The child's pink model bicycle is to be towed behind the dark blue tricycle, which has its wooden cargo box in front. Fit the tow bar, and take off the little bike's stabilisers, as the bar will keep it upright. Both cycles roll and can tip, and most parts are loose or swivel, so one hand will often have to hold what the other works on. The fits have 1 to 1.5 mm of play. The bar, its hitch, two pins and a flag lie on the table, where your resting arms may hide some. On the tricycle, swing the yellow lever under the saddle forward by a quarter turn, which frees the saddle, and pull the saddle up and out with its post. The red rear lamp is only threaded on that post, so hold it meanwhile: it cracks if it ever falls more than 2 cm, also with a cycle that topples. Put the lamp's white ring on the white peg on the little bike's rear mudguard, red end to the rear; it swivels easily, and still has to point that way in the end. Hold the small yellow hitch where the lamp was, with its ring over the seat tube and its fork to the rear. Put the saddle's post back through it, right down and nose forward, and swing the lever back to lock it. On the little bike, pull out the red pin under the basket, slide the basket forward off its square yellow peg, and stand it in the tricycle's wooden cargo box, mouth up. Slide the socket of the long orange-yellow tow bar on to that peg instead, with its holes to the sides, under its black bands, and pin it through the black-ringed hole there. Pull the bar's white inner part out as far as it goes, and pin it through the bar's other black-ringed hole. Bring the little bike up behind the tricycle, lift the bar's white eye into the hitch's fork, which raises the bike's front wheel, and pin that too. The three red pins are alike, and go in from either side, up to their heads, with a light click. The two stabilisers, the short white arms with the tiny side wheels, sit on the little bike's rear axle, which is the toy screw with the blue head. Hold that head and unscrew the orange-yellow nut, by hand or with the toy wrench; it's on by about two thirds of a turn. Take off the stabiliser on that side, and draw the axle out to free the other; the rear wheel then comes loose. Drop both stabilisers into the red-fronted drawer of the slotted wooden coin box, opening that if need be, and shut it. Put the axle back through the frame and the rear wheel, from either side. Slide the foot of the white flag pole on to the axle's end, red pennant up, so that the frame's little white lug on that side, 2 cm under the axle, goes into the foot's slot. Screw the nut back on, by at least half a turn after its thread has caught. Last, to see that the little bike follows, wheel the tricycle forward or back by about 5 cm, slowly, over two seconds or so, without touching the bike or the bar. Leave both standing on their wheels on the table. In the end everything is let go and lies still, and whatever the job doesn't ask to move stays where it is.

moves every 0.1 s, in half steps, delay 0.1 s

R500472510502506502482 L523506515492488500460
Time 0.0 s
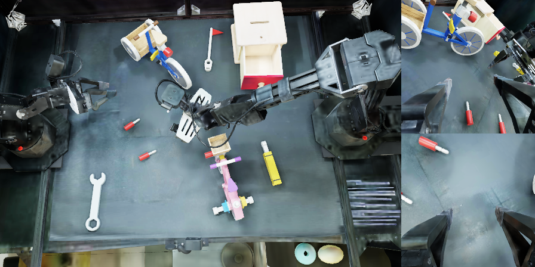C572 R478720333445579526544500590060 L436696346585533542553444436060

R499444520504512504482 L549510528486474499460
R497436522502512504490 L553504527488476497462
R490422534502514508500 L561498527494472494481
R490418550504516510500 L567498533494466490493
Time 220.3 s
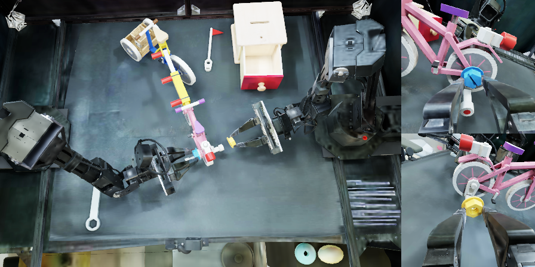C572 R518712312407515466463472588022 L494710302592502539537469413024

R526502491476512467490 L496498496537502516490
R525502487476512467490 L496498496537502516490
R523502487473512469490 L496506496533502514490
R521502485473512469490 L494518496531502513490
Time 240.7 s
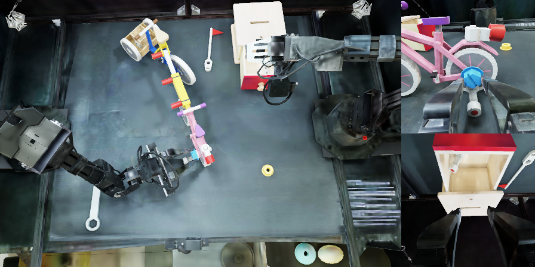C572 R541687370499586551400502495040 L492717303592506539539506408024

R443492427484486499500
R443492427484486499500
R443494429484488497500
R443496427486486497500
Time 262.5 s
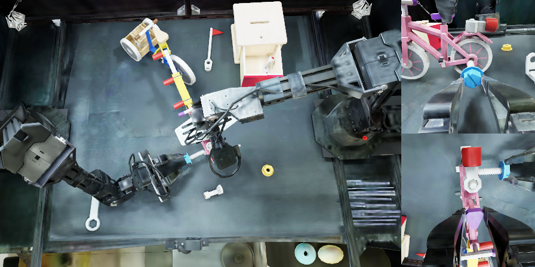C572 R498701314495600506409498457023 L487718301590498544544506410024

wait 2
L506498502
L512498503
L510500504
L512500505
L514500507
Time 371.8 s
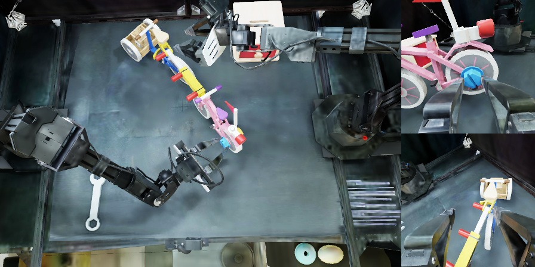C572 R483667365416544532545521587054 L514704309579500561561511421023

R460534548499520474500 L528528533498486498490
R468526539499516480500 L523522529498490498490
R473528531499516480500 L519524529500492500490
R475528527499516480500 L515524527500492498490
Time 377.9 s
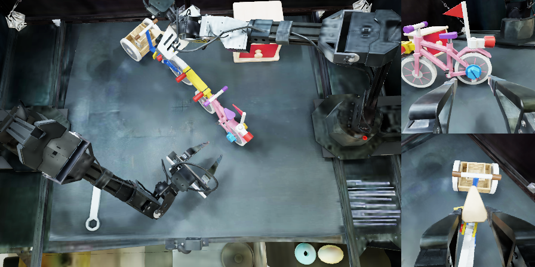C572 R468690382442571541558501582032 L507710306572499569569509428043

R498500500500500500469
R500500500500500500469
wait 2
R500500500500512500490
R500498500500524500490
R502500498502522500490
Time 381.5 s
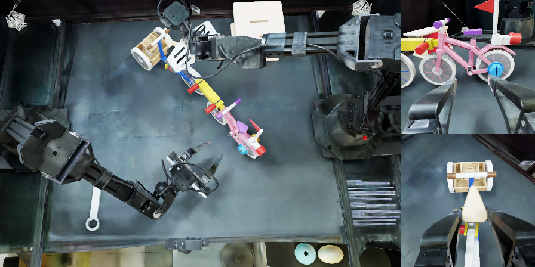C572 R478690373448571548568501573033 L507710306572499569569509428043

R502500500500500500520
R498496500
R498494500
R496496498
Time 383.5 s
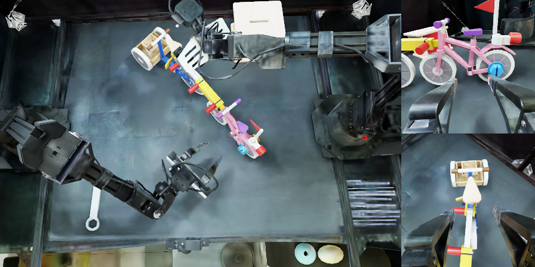C572 R485679367447570548568502573054 L507710306572499569569509428043

R502508498
R500504498
R500504500
hold
hold
R498504498
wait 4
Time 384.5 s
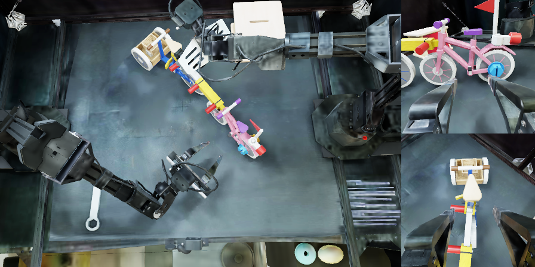C572 R485680367448571548568501573054 L507710306572499569569509428043

hold
hold
hold
hold
hold
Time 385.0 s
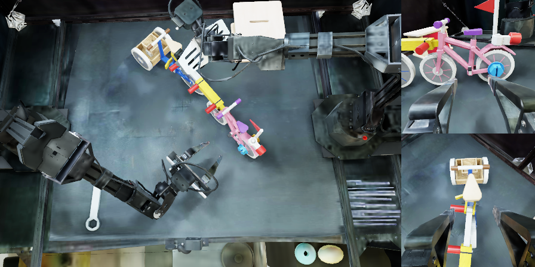C572 R485680367448571548568501573054 L507710306572499569569509428043

hold
hold
hold
hold
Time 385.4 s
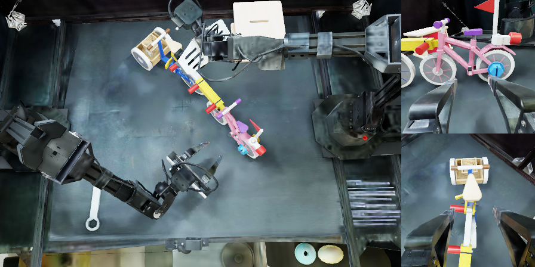C572 R485680367448571548568500573054 L507710306572499569569509428043

hold
hold
hold
hold
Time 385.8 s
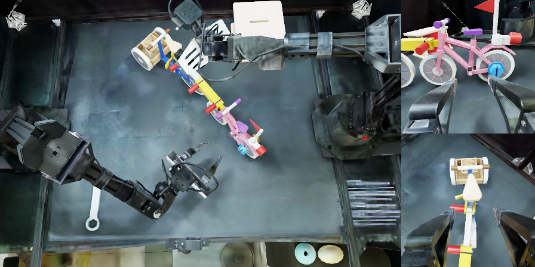C572 R485680367448571548568500573054 L507710306572499569569509428043

done
